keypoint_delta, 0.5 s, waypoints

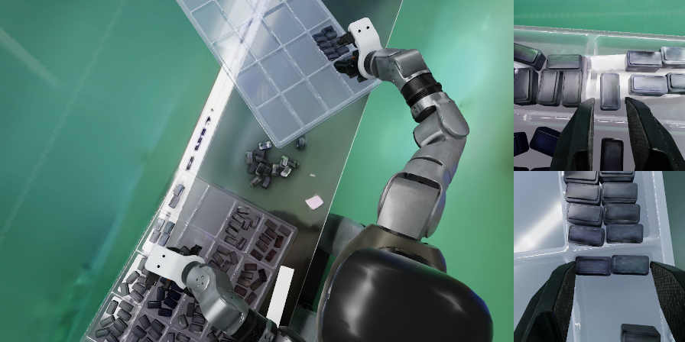R 209 847 447, -31 82 48, 89 7 45, 53. L -195 855 8, -65 69 30, 42 -1 91, 21. Camera 881, 0 98 22, 100 0 0

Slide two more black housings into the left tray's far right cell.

R497479500506500502495500496 L503466483493494497497494505
